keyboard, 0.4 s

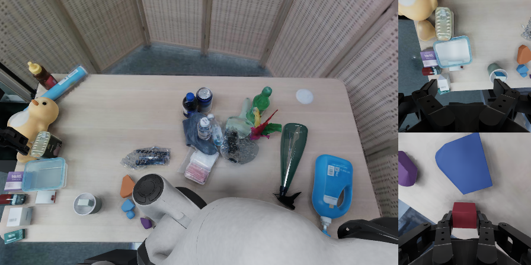R -51 818 8, 14 97 -18, 74 2 68, 33. L -467 574 171, -1 98 -17, 100 0 -6, 85. Camera 854, 2 93 36, 100 -2 0

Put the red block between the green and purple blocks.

R> d1 r27 x32
